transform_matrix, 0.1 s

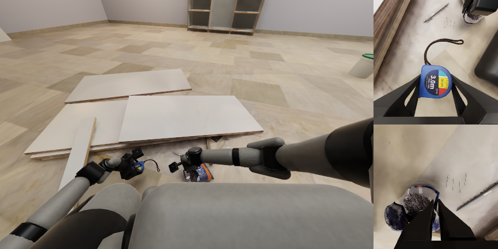R 371 41 39, -2 2 -100, 92 40 -1, 9. L 338 305 120, 27 -42 -87, -85 -53 0, 60. Base. Camera 63 59 738, 69 -1 -72, 1 -100 2
right matrix: -0.395 0.918 -0.017 0.371 0.918 0.396 0.017 0.041 0.022 -0.009 -1.000 0.039; gripper: 0.009
left matrix: 0.460 -0.846 0.271 0.338 -0.733 -0.534 -0.421 0.305 0.501 -0.005 -0.866 0.120; gripper: 0.060
base: 0.000 0.000 0.000

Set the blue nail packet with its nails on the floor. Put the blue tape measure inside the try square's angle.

right matrix: -0.401 0.916 -0.008 0.372 0.916 0.401 0.022 0.045 0.024 0.002 -1.000 0.033; gripper: 0.000
left matrix: 0.460 -0.846 0.271 0.338 -0.733 -0.534 -0.422 0.305 0.501 -0.005 -0.865 0.120; gripper: 0.019
